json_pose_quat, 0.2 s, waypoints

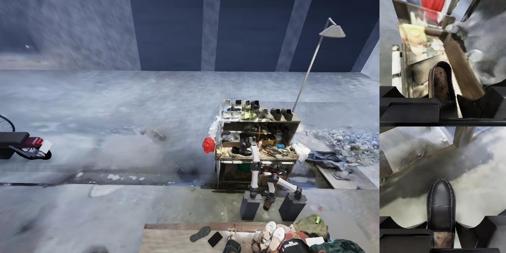R 161 -71 -263, 43 -26 -86, -51 -86 1, 74. L 463 337 374, 46 60 -65, 89 -30 35, 74. Camera -1209 934 1946, 81 2 -59, 3 -100 0
{"right": {"position": [0.161, -0.071, -0.263], "rotation": [0.074, 0.932, -0.252, 0.250], "gripper": 0.074}, "left": {"position": [0.463, 0.337, 0.374], "rotation": [0.092, -0.697, -0.584, -0.407], "gripper": 0.074}}

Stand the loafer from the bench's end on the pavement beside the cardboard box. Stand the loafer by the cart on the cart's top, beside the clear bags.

{"right": {"position": [0.159, -0.073, -0.267], "rotation": [0.076, 0.934, -0.249, 0.247]}, "left": {"position": [0.460, 0.336, 0.365], "rotation": [0.097, -0.706, -0.581, -0.394]}}
